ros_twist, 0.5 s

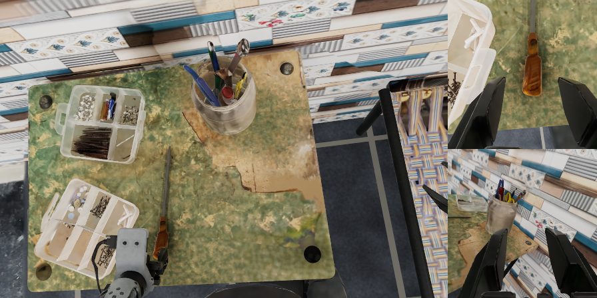R 224 -262 241, 67 74 5, 71 -66 27, 36. L 155 214 72, 50 -7 -86, -13 -99 0, 49. Camera 148 -9 848, 24 9 -97, -7 -99 -11

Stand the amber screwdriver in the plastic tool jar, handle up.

right_twist: {linear: {x: 0.000, y: 0.000, z: 0.000}, angular: {x: 0.00, y: 0.00, z: 0.00}}
right_gripper: {position: 0.037}
left_twist: {linear: {x: 0.009, y: -0.005, z: -0.071}, angular: {x: -0.02, y: -0.02, z: 0.01}}
left_gripper: {position: 0.048}
